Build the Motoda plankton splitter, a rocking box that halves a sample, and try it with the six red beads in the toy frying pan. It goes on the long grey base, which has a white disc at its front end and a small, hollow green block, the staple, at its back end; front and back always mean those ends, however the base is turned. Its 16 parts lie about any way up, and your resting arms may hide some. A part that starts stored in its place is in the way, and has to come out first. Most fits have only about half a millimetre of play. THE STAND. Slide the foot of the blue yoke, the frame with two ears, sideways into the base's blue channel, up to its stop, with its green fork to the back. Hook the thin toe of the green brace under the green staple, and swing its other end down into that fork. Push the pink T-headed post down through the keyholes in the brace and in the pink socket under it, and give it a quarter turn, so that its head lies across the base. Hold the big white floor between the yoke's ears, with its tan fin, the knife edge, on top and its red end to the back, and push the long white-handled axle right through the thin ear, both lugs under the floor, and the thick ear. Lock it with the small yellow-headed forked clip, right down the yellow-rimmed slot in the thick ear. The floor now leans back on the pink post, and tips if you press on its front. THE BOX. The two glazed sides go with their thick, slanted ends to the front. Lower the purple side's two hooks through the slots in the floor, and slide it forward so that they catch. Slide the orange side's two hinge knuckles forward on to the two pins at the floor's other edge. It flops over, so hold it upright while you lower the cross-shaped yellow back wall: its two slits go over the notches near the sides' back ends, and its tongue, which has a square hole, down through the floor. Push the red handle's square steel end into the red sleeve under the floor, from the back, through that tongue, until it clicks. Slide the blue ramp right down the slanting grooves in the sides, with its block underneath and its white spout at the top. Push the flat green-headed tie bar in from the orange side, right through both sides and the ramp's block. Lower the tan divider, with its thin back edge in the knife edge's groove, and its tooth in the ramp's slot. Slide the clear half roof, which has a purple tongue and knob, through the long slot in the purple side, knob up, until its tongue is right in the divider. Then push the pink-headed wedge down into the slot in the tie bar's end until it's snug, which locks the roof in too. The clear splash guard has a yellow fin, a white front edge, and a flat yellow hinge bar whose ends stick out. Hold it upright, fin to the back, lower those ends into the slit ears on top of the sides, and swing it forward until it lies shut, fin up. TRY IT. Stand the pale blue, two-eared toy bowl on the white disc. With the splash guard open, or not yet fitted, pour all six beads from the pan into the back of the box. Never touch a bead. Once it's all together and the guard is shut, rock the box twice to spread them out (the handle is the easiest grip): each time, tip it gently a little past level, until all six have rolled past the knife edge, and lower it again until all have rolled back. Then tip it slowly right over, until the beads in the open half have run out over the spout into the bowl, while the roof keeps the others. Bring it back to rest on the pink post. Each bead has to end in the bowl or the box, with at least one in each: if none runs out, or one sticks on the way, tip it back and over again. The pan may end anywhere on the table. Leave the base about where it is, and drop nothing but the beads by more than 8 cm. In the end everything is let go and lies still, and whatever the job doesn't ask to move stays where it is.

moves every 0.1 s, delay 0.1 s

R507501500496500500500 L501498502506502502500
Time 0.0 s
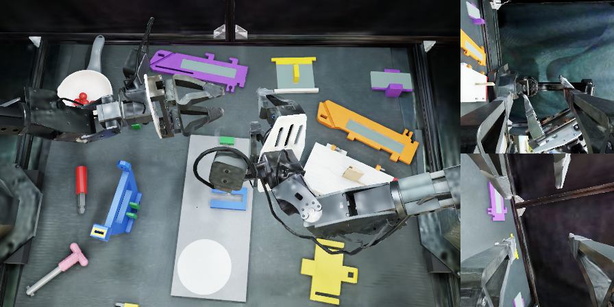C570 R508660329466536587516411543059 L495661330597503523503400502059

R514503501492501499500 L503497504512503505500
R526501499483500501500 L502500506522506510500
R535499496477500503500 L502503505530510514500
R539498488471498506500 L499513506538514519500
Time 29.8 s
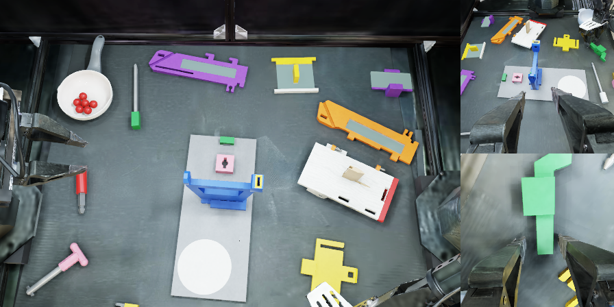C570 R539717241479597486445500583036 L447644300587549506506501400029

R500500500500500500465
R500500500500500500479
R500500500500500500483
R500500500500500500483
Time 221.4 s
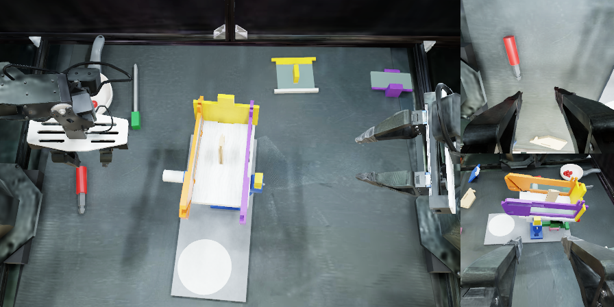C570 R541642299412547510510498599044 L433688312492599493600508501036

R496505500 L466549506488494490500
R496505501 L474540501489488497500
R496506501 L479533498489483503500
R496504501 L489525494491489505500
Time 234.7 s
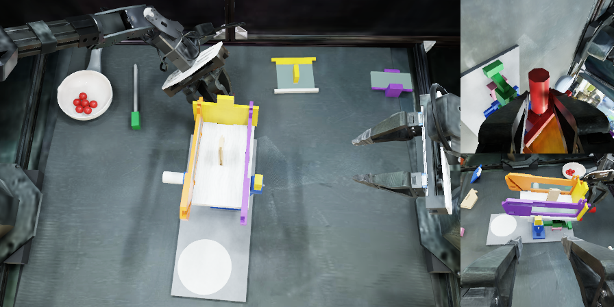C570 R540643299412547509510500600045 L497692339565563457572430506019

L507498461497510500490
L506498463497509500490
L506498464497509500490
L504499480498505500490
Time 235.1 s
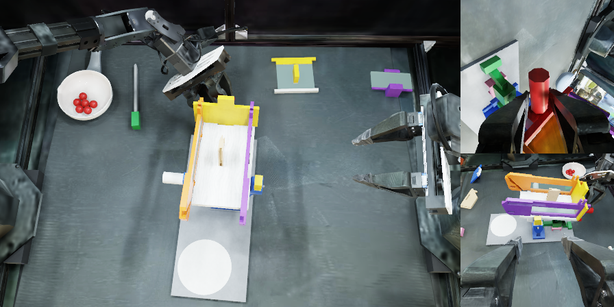C570 R540643299412547509510500600045 L497692338564563456572430505019

L502499495500501500490
L501500498
L499500502500500500490
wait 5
L500500500500500500519
L500500500500500500519
L500500500500500500516
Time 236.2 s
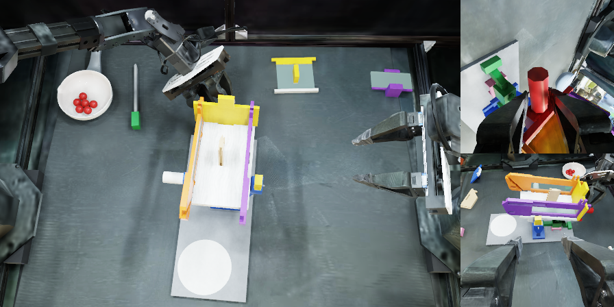C570 R540643299412547509510500600045 L497692338564563456572430505028

hold
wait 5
L498500506500498501500
L496500510499497501500
L490495513499497501500
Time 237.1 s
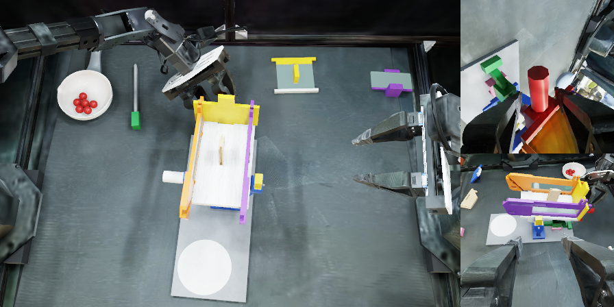C570 R540643299412547509510500600045 L497692338564563456572430505037

L486489515
L479482518
L475479519
L465472516500502501500
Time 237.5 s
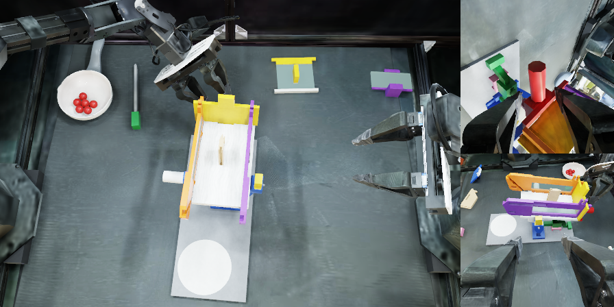C570 R540643299412547509510500600045 L493687342565563457571430506037

L458466512500505500500
L451460497500513499500
L445458483500519498500
L444462465499526498500
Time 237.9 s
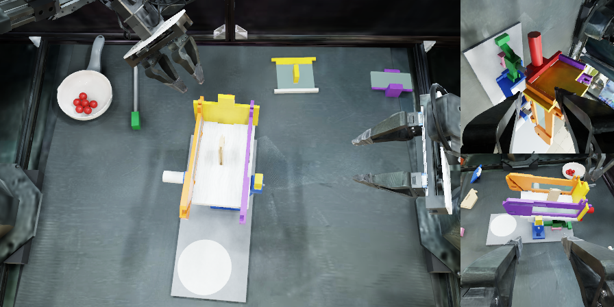C570 R540643299412547509510500600045 L479674344561562451570429497037

L445467454499530498500
L448478443499533497486
L450487436498535497486
L453498432498536498491
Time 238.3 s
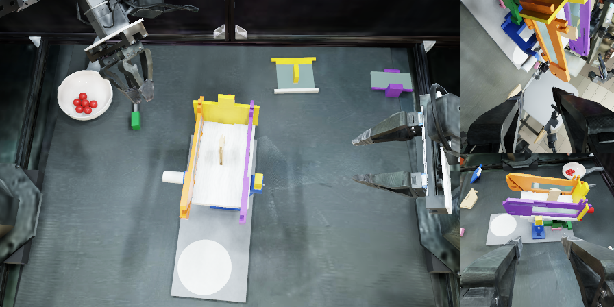C570 R540643299412547509510500600045 L460662327542560433560426471028

L454506431498535498500
L456516433498533498500
L457523435498532498500
L460531437499530499500
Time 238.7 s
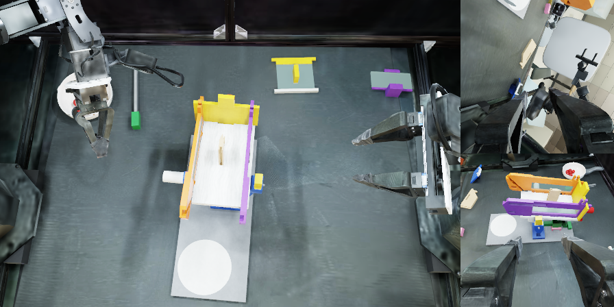C570 R540643299412547509510500600045 L444663304514559421538423449023

L461535438499528500500
L464540439499525500500
L465542440498524500500
L466545442499522500500
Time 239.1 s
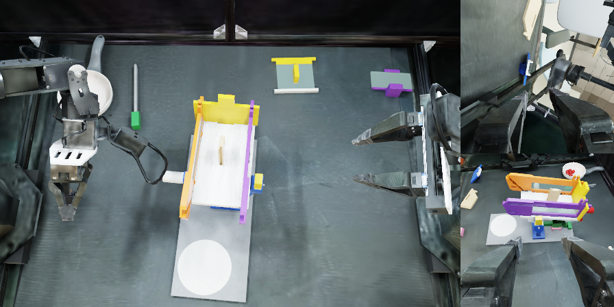C570 R540643299412547509510500600045 L431675282489560421515422439023

L467547443499520500500
L469546446499517501500
L470546448499514502500
L474540455499509503500
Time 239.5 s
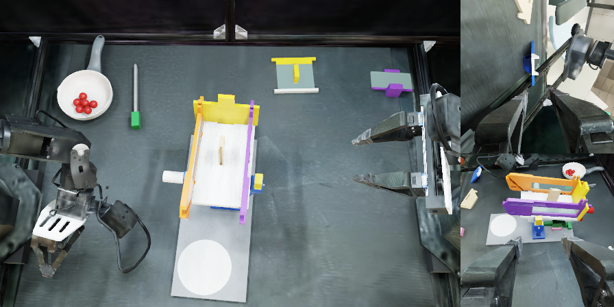C570 R540643299412547509510500600045 L421689262473561426495422437023

L477535462499506504500
L482527473499502505500
L486521481500501505500
L490513490500500504500
